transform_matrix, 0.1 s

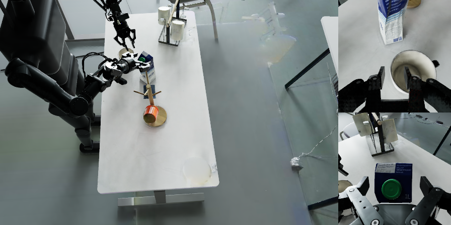R 455 46 196, 54 66 -52, 77 -64 0, 88. L 367 202 102, 34 -62 -71, -87 -49 1, 39. Camera 562 -919 1443, 1 46 -89, 100 -3 0
right matrix: 0.332 0.770 0.544 0.455 0.395 -0.637 0.661 0.046 0.856 -0.005 -0.516 0.196; gripper: 0.088
left matrix: 0.353 -0.873 0.337 0.367 -0.616 -0.488 -0.618 0.202 0.704 0.010 -0.710 0.102; gripper: 0.039

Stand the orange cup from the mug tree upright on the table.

right matrix: 0.212 0.802 0.558 0.432 0.470 -0.585 0.661 0.006 0.857 0.122 -0.501 0.230; gripper: 0.089
left matrix: 0.352 -0.868 0.349 0.352 -0.613 -0.496 -0.615 0.216 0.707 0.002 -0.707 0.140; gripper: 0.080
